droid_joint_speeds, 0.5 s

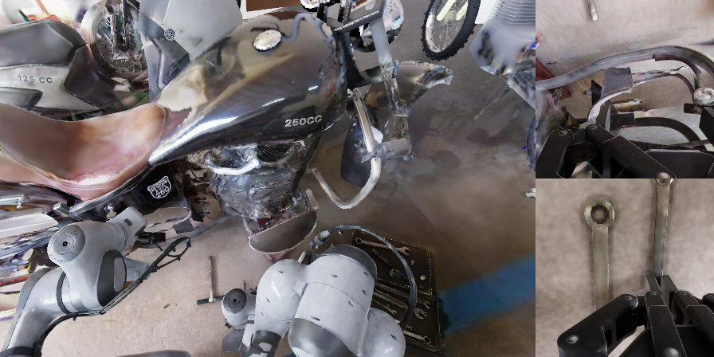R joints 27 6 29 -166 -18 170 72, 166 34 18, 1 0 -100, 0 100 0, 10. L joints 3 -62 7 -160 3 126 5, 353 313 404, 48 0 -88, -1 100 0, 89. Camera -48 -56 1146, 64 -2 -76, -5 -100 -1

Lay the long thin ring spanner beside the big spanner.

[0.00, 0.00, 0.00, 0.00, 0.00, 0.00, 0.00, 1.00, 0.00, 0.00, 0.00, 0.00, 0.00, 0.00, 0.00, 0.00]
